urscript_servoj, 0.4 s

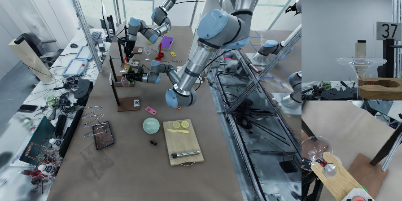R joints 40 -16 65 -82 108 28, 632 133 285, 26 21 -94, 63 -78 0, 27. L joints -29 -125 -90 24 33 144, 656 254 202, 99 -13 0, -13 -99 0, 10. Camera 403 1107 996, 1 -59 -80, -100 -4 2
servoj([0.7039, -0.2795, 1.1308, -1.4353, 1.8845, 0.4857]) # right
rq_move(176) # right
servoj([-0.5055, -2.1750, -1.5657, 0.4184, 0.5822, 2.5176]) # left
rq_move(225) # left

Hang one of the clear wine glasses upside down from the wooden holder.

rq_move(255) # right
servoj([-0.4876, -2.2138, -1.5445, 0.4300, 0.5674, 2.5246]) # left
rq_move(255) # left
